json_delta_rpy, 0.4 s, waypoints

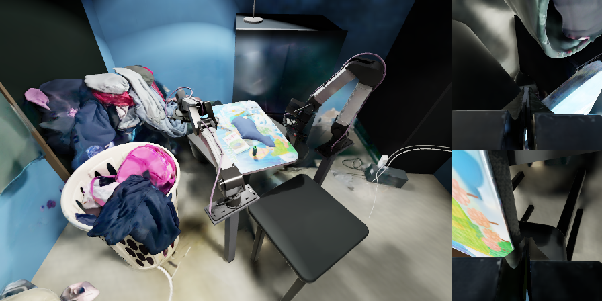R 132 -155 -13, 3 39 -92, -26 -89 -38, 0. L 608 153 -25, 43 -35 -83, 67 -50 55, 0. Camera -373 582 722, 62 -40 -68, -53 -84 1

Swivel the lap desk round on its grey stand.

{"right": {"position": {"x": -5.9, "y": -2.0, "z": -0.6}, "rotation": {"roll": 0.5, "pitch": 1.6, "yaw": -0.9}}, "left": {"position": {"x": 6.7, "y": 4.5, "z": -3.1}, "rotation": {"roll": -1.1, "pitch": -0.9, "yaw": 1.2}}}
